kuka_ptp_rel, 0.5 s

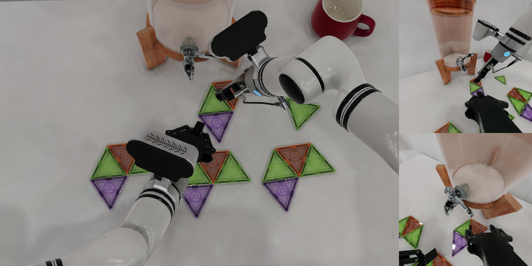R joints 67 104 -144 -34 80 42 2, 500 -93 34, 33 19 -93, 51 -86 0, 62. L joints -39 -109 159 87 19 -49 -84, 406 -11 78, 70 -38 -61, -48 -88 -1, 0. Camera 169 14 928, 26 -3 -97, -11 -99 0

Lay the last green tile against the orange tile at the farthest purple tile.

R: PTP_REL {A1 -7.88, A2 -14.36, A3 -4.59, A4 -21.95, A5 -6.97, A6 4.83, A7 24.89}
R: GRIP(62.0)
